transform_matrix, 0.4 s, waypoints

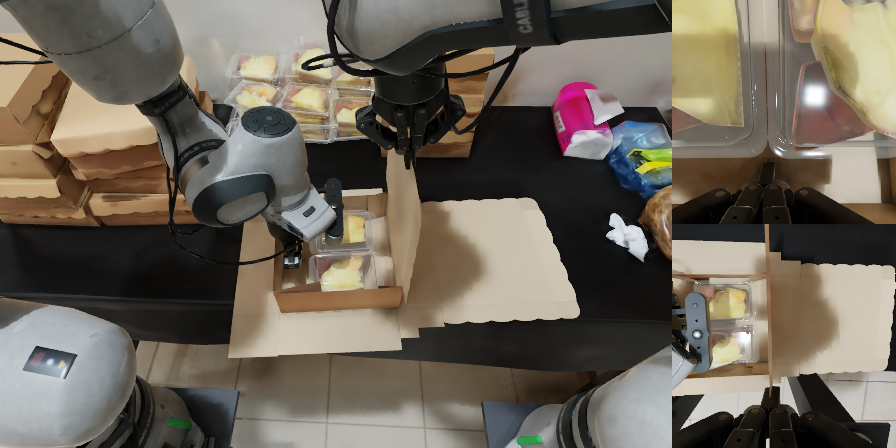R 300 -70 325, 1 -12 -99, 7 -99 12, 3. L 328 115 18, 2 0 -100, -100 -8 -2, 0. Camera -101 -5 724, 59 5 -81, 5 -100 -3
right matrix: 0.997 0.075 0.008 0.300 0.075 -0.990 -0.116 -0.070 -0.001 0.116 -0.993 0.325; gripper: 0.003
left matrix: 0.078 -0.997 0.019 0.328 -0.997 -0.078 -0.002 0.115 0.003 -0.018 -1.000 0.018; gripper: 0.000

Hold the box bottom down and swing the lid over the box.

right matrix: 0.997 0.075 0.001 0.299 0.075 -0.993 -0.095 -0.056 -0.006 0.095 -0.995 0.326; gripper: 0.000
left matrix: 0.080 -0.997 -0.001 0.325 -0.997 -0.080 -0.003 0.116 0.003 0.001 -1.000 0.012
